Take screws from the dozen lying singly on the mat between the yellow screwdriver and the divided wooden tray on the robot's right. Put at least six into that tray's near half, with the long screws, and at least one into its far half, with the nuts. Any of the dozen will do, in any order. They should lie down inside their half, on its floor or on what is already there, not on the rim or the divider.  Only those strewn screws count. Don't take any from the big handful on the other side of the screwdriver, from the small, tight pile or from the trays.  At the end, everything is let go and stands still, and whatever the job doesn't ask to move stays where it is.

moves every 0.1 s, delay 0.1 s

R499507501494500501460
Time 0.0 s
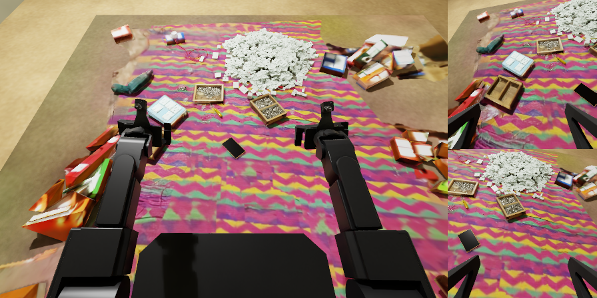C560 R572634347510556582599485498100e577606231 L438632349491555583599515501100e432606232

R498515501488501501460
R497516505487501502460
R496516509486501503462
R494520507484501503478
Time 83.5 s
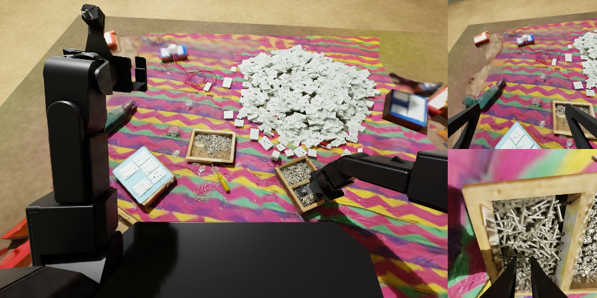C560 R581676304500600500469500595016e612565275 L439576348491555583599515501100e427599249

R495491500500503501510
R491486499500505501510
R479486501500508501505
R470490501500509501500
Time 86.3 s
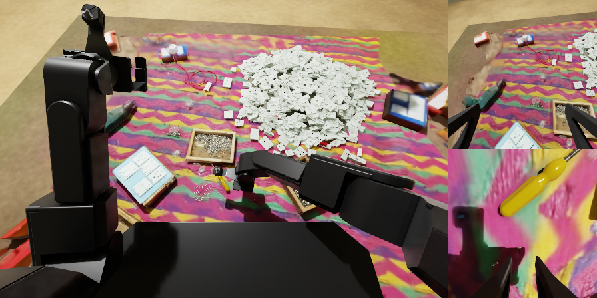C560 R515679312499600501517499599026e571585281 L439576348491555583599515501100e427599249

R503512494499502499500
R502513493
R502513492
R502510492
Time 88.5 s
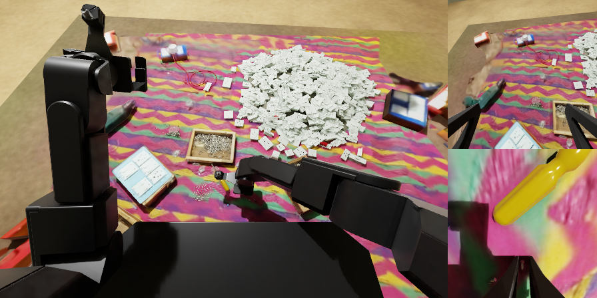C560 R516686311500600500520500598007e566586280 L439576348491555583599515501100e427599249

R502502499
R503502499
R503502499
R503497500
R503492499
R504481500
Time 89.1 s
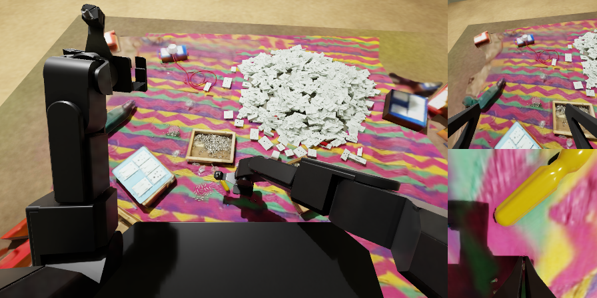C560 R516685310500600500519500598003e567586280 L439576348491555583599515501100e427599249

R508473502
R522470508500502503498
R531469513500501503499
R538476516
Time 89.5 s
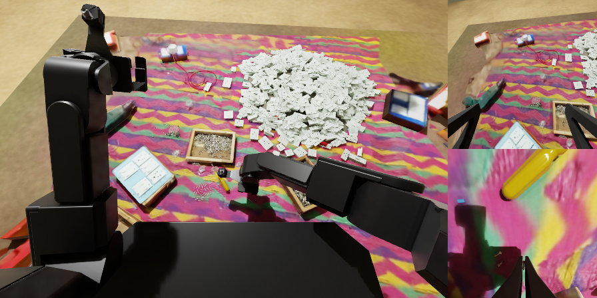C560 R522677310501600499519501598003e577585279 L439576348491555583599515501100e427599249

R537484517
R533485521
R533486523502502501499
R536489523502502501499
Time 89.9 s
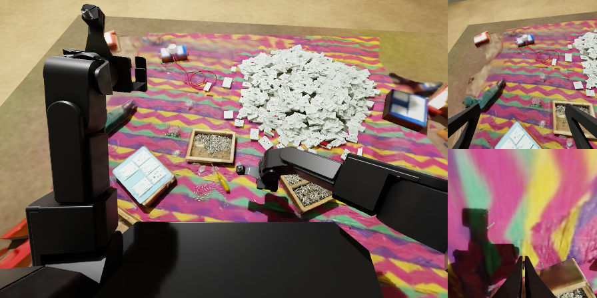C560 R536674311501600498518502598003e588581278 L439576348491555583599515501100e427599249

R538491522
R541492522
R543493522502502499499
R542494520502502498499
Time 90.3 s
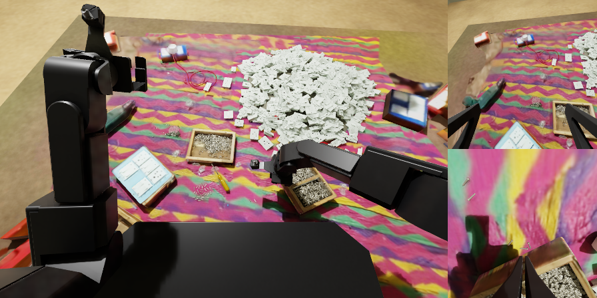C560 R547673316498600498518502598003e595577278 L439576348491555583599515501100e427599249

R532494517502502498499
R525497516
R521499515
R523499514
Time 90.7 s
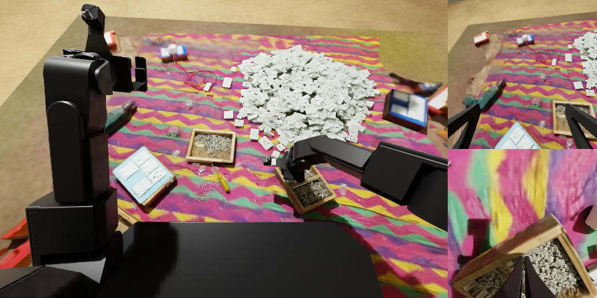C560 R557673319498600499519502598003e598574279 L439576348491555583599515501100e427599249

R521498514
R519498513
R516499512
R512500511
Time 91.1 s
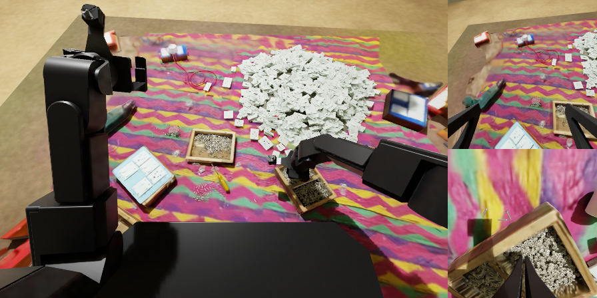C560 R561675320498600499519502598003e598573280 L439576348491555583599515501100e427599249

R509501510
R508501510
R505500511
R501498511
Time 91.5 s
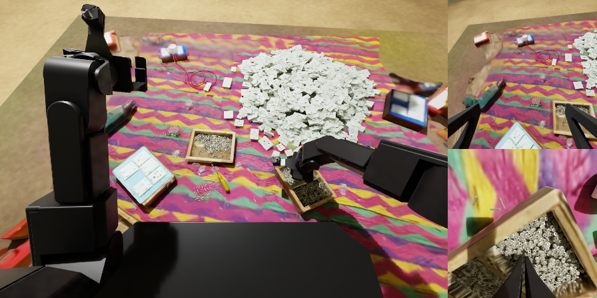C560 R566678320500600499520501598003e598573280 L439576348491555583599515501100e427599249

R499495511
R500494511
R500493511
R501493511
R500493511
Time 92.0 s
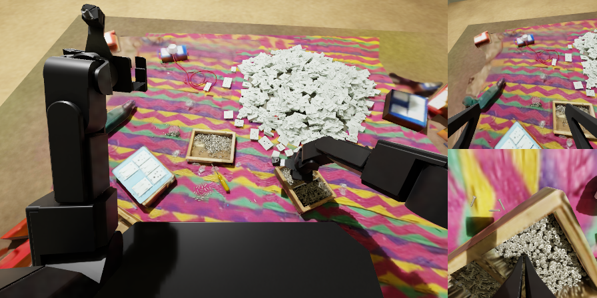C560 R565678320499600499520502598003e597573280 L439576348491555583599515501100e427599249

R501495508
R500499503
hold
hold
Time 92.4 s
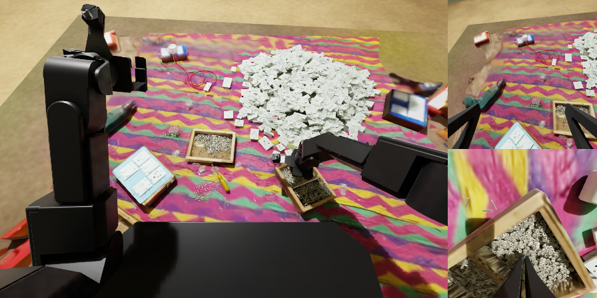C560 R565677323499600500520500598003e597572281 L439576348491555583599515501100e427599249

R501500500500500500515
R500499500500500500515
R500498500500500500512
R500497500
R499492501
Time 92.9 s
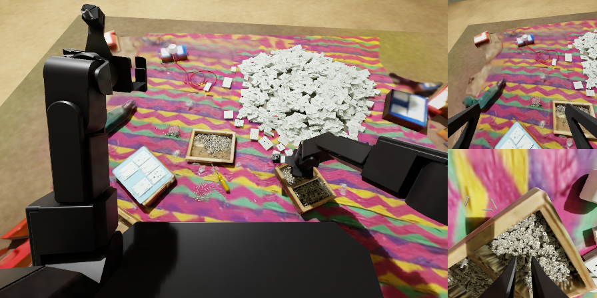C560 R566677323500600500520500598017e597572281 L439576348491555583599515501100e427599249

R498487501
R499478498501500502540
R504471497501501502540
R508468487501501502530
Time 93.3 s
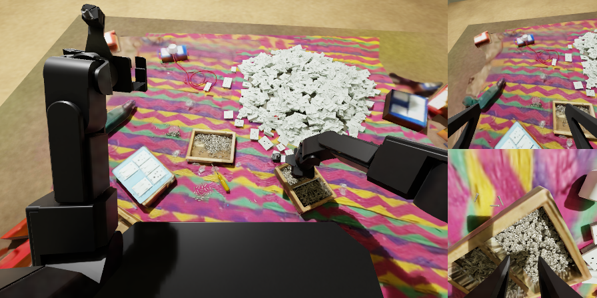C560 R566672321502600499519501598041e601571279 L439576348491555583599515501100e427599249

R509468477501500502510
R507470472501499504500
R508478465499499503500
R505483469
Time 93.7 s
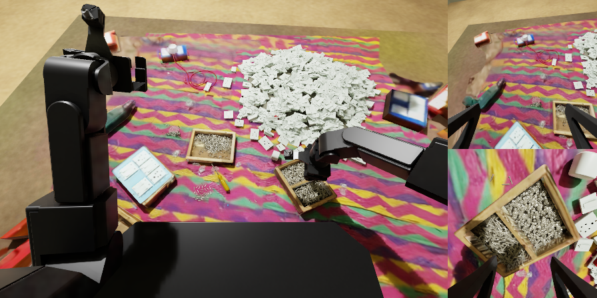C560 R572658316502600501520498598060e614565273 L439576348491555583599515501100e427599249

R502484477
R499491486
R498498490
R497502493
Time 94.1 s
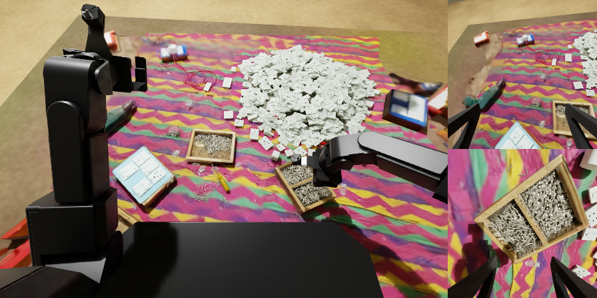C560 R574653310501600501519498598060e621562267 L439576348491555583599515501100e427599249

R498502493
R498502493
R498502493
R499501494
R501500498
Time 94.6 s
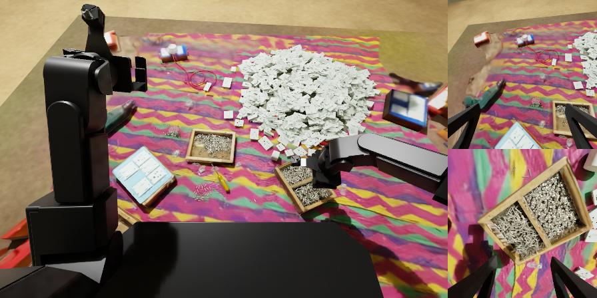C560 R573654309500600500519500598060e621562267 L439576348491555583599515501100e427599249

hold
hold
hold
hold
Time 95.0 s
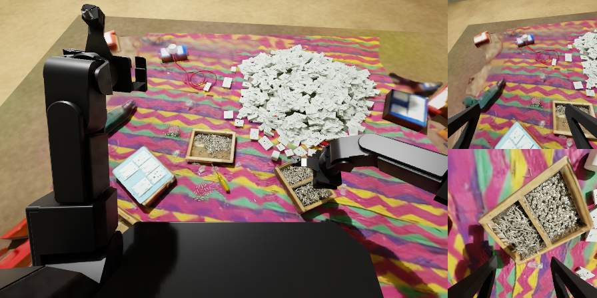C560 R573653309500600500519500598060e621562266 L439576348491555583599515501100e427599249

hold
hold
hold
hold
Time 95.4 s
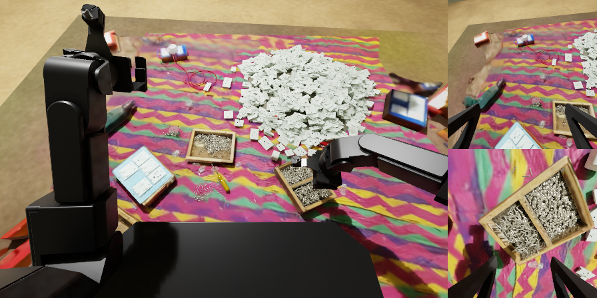C560 R573654309500600500519500598060e621562266 L439576348491555583599515501100e427599249

hold
hold
hold
hold
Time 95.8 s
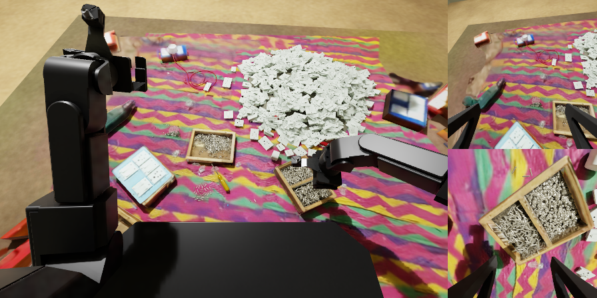C560 R573654309500600500519500598060e621562266 L439576348491555583599515501100e427599249

hold
hold
hold
hold
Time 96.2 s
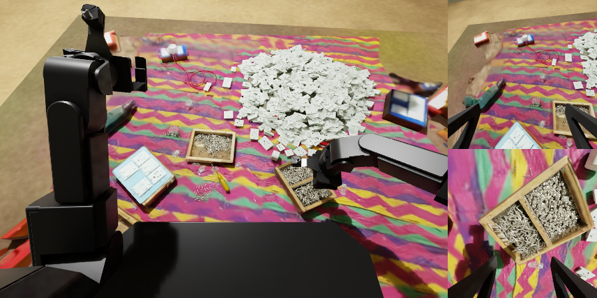C560 R573654309500600500519500598060e621562266 L439576348491555583599515501100e427599249

done
